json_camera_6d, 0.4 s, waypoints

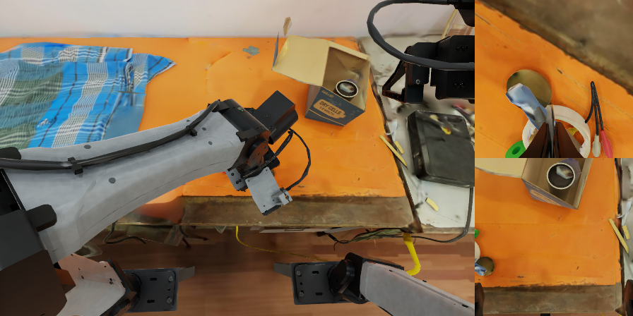R 272 -102 321, -2 -7 100, 100 1 2, 98. L 41 39 516, 18 32 93, -85 52 -1, 6. Camera 567, 2 -41 -91
{"right": {"position": [0.272, -0.102, 0.321], "rotation": [0.009, -0.998, -0.065, 1.000, 0.008, 0.020], "gripper": 0.098}, "left": {"position": [0.041, 0.039, 0.516], "rotation": [0.491, 0.789, -0.370, -0.851, 0.525, -0.012], "gripper": 0.006}}

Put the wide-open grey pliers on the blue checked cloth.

{"right": {"position": [0.272, -0.102, 0.321], "rotation": [0.009, -0.998, -0.065, 1.000, 0.008, 0.020], "gripper": 0.098}, "left": {"position": [0.047, 0.030, 0.509], "rotation": [0.491, 0.795, -0.357, -0.843, 0.536, 0.034], "gripper": 0.000}}
